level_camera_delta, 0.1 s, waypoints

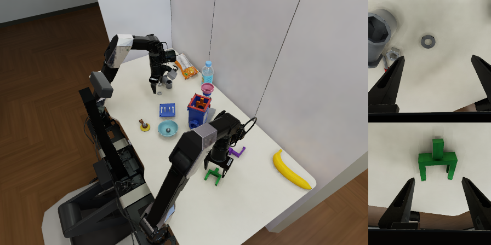R 121 778 395, -7 98 -21, 86 -5 -51, 69. L -140 767 888, -1 100 -2, -26 -3 -97, 95. Camera 831, 0 77 64, 100 0 0

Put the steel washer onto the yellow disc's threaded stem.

R500500500500500500501 L502510507500500500501
